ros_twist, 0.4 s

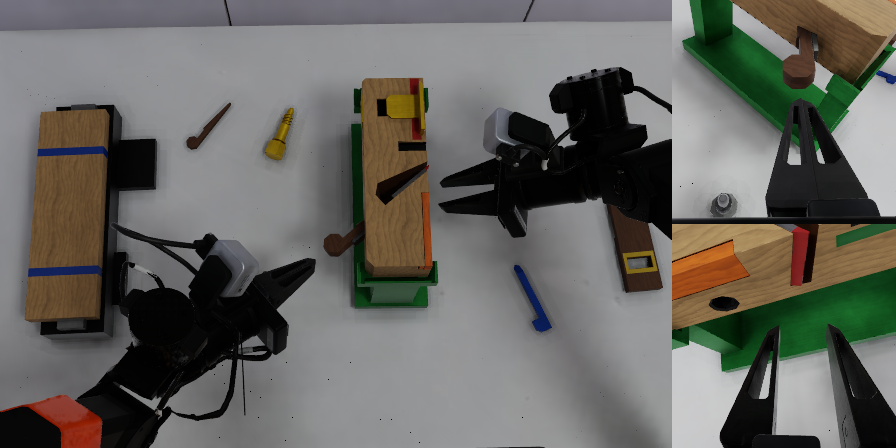R 364 -75 108, 3 86 -50, 96 -17 -24, 28. L 277 85 127, 56 -78 -27, -75 -62 22, 0. Camera 75 57 913, 30 0 -95, -2 -100 0

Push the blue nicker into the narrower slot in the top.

right_twist: {linear: {x: -0.039, y: -0.035, z: -0.042}, angular: {x: -0.45, y: 0.42, z: -0.35}}
right_gripper: {position: 0.028}
left_twist: {linear: {x: 0.000, y: 0.000, z: 0.000}, angular: {x: 0.00, y: 0.00, z: 0.00}}
left_gripper: {position: 0.000}
